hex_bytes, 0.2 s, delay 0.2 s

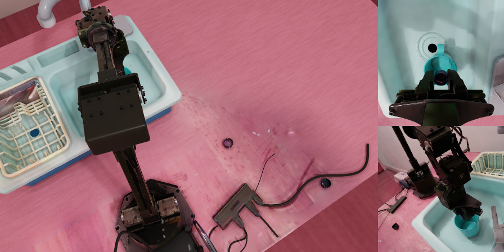R -162 623 422, 0 100 -1, -46 1 89, 21. Camera 723, 0 91 41, 100 0 0

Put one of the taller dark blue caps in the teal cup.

8077F5876800800800DE2
